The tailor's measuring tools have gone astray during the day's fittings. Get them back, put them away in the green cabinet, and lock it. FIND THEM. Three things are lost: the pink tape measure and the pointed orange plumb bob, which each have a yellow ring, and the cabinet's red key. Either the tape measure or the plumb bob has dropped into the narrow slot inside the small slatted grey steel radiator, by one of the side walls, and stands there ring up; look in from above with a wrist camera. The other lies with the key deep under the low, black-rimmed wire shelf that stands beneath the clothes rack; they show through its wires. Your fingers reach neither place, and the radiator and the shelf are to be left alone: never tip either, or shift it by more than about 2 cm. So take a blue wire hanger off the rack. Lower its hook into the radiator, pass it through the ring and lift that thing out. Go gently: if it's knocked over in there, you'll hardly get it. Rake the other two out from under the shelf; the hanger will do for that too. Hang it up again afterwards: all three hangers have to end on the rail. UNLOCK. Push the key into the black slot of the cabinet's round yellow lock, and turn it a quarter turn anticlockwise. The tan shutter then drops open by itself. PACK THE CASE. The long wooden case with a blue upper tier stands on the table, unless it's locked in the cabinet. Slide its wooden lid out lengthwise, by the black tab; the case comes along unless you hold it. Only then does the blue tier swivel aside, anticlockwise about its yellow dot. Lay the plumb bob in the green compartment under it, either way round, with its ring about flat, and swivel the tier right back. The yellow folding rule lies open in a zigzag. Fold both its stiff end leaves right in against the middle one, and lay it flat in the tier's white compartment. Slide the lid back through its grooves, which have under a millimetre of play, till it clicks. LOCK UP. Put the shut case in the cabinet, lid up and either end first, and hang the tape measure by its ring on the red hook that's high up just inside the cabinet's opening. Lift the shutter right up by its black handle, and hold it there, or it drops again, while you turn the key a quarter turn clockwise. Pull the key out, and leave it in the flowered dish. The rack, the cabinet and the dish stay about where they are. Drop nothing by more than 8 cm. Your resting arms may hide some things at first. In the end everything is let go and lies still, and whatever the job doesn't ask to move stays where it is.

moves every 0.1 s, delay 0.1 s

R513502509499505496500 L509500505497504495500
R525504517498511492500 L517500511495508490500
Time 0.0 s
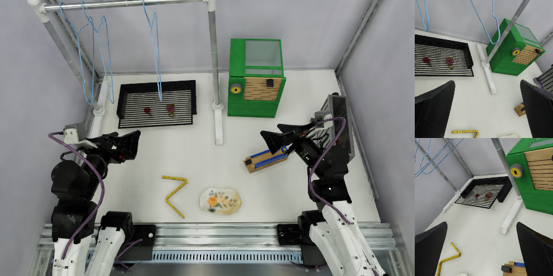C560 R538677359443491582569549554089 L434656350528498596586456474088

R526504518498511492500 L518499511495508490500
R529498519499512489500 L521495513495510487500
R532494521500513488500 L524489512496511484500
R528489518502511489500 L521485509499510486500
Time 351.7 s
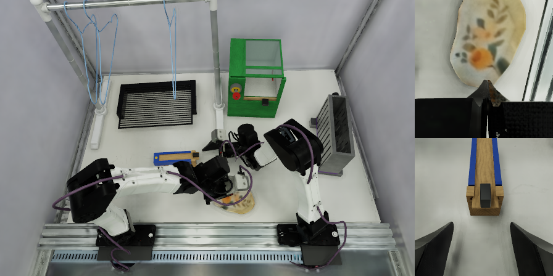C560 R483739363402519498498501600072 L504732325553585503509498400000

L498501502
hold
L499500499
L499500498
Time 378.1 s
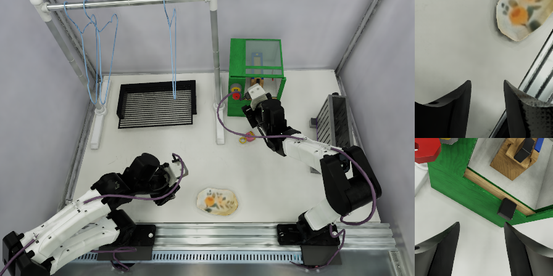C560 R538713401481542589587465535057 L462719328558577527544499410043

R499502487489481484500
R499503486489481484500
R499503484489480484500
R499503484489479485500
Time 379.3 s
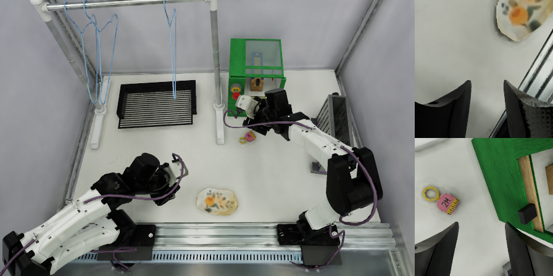C560 R539716393463571560539454580059 L462719328558577527544499410043

R498518480485477487500
R498517481485477488500
R497516480485476489500
R497517480485476490500
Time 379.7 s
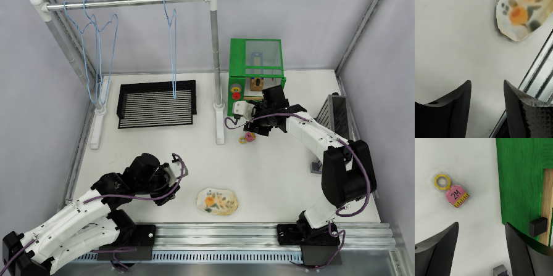C560 R538720391461580545518458589059 L462719328558577527544499410043

R497517480485476490500
R497518480484476490500
R497518479484476491500
R497518479484476491500
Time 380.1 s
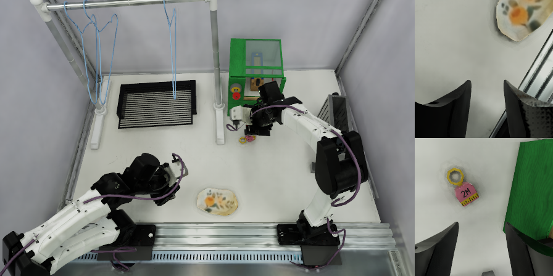C560 R537724390461587530496466594059 L462719328558577527544499410043

R497519478483476492500
R496518480484477493500
R496517482485480494500
R496514482487483495500
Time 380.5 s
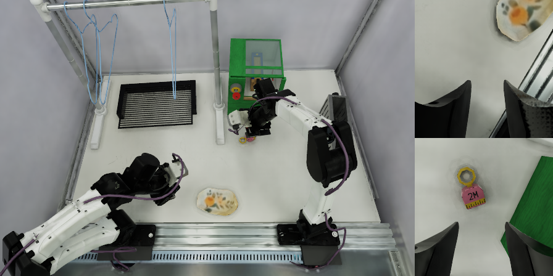C560 R536728390463591517478473594059 L462719328558577527544499410043

R496511482488485496500
R495509482488487497500
R494509483488488497500
R494510483488488497500
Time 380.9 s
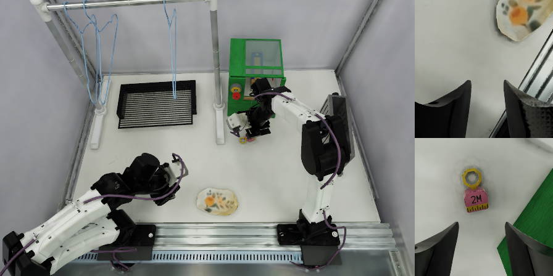C560 R536732390465594508465480591059 L462719328558577527544499410043

R494508482489490498500
R496505481490492498500
R497502480491494499500
R497500482491495499500
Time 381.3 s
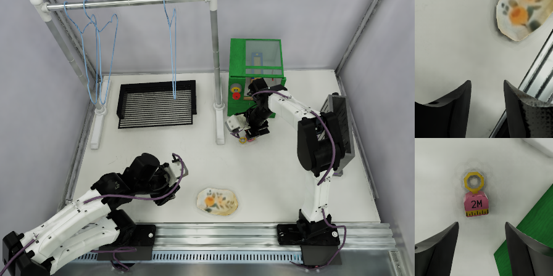C560 R535734391467594503459482590059 L462719328558577527544499410043

R497500482491496499500
R497500482491497499500
R498502483492497499500
R500503484492498499500
